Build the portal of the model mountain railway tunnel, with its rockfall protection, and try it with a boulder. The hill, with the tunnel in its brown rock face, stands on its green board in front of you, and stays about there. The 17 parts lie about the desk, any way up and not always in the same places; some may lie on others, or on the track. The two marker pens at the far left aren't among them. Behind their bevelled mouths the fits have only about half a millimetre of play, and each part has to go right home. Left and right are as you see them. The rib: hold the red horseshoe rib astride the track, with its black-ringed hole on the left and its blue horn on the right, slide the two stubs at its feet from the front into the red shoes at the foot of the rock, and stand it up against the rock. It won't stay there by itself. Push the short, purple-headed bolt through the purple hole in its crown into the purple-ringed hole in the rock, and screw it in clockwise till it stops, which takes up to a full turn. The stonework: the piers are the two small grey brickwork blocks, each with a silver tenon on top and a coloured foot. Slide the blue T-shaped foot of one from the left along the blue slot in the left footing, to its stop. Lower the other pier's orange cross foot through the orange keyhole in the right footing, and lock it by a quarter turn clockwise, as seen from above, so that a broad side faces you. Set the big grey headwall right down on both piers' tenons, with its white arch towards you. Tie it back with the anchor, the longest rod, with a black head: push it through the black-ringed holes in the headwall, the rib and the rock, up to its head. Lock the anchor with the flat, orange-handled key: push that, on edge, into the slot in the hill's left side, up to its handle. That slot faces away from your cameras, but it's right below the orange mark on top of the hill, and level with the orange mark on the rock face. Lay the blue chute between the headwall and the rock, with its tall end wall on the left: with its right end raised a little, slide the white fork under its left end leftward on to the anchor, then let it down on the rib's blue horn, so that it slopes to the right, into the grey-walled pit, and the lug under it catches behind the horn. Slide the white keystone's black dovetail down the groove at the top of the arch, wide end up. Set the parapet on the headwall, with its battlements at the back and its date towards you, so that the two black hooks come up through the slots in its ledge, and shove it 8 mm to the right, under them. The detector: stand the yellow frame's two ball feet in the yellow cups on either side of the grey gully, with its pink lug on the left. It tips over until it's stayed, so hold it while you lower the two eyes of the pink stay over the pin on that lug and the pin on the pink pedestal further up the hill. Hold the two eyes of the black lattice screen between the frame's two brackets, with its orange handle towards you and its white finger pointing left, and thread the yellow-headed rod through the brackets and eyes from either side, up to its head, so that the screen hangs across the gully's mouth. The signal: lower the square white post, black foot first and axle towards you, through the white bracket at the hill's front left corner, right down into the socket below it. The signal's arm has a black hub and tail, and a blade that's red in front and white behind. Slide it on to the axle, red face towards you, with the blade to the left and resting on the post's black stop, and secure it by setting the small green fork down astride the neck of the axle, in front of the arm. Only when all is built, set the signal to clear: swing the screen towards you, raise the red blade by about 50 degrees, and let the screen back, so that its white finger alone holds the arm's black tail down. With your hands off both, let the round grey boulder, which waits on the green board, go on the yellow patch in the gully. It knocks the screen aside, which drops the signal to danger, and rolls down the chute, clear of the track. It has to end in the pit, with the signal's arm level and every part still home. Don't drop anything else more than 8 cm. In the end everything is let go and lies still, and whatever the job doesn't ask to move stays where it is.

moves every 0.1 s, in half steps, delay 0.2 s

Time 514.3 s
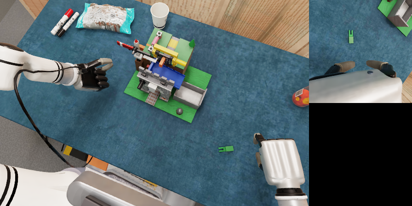C572 R573649265494595531487469594023e589573214 L463649333587504550485597517015e388554298

R495524504491500499500 L473502491536532531500
R495524504492500501500 L473502491539534532500
R495524504492500501500 L474500493539534532500
R496524506491500499500 L477500492536532531500
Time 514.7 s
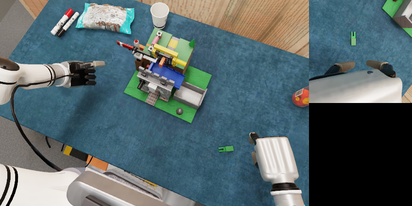C572 R572653265494597525487475596023e589573216 L457648332594514530472584548015e385557297

R496526506489500500500 L479500491536532531500
R496526506490500502500 L479500491536532531500
R496526506492500501500 L479500491536532531500
R496526506492500501500 L479500491536534531500
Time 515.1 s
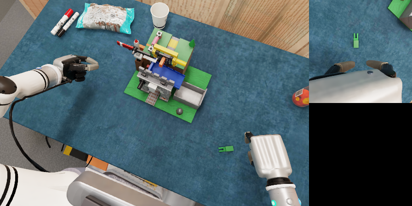C572 R572659266493598518487481597023e588574219 L452648331594531513470560574015e383561295

R496526506492500501500 L481500490535534529500
R498524505492500501500 L480498493538532530500
R497526503492502501500 L481498490536532531500
R498526505491502499500 L481498490535532529500
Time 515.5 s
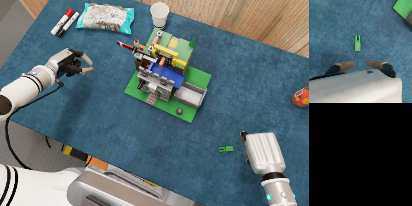C572 R571664267492599512487487598023e587575221 L448648330587550502480531593016e381565293

R495526504492500501500 L482498492535532529500e481516480
R495524504492500501500e499504503 L483500490536534531500e481514480
R497526503492500501500 L483498490535534529500
R499524503494502500500 L483498490535534529500
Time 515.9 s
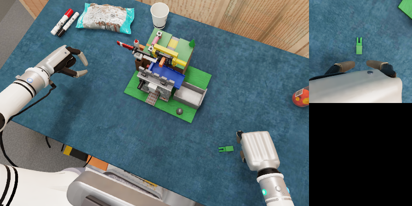C572 R570669267492600506488493599023e587576223 L444648328573568498500503600016e378568291

R499522503494502500500 L483498490538532530500
R497520503 L482498488538532530500
R499520503496500501500 L481496486535534529500
R498520501 L482496488536534531500
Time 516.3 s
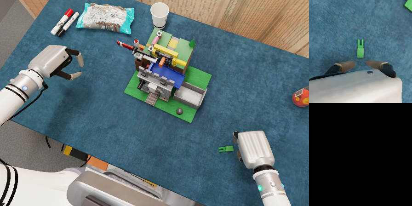C572 R569674268491600502489497599023e586577224 L440648326556583503526479594016e377569289

R499518503496500500500 L478496489536534531500
R497516503 L478494487536532531500
R499514503 L474494484536532531500
R498514501498500501500 L474492483535534529500
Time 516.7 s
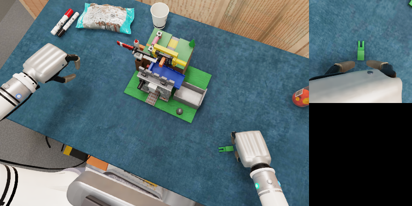C572 R569677268491600499489500599023e585579224 L436647324537591515554465577016e376569287

R500512500 L457488472521520520500
R500512500498502501500 L444482462507506506500
R501506502 L461488477
L487496494
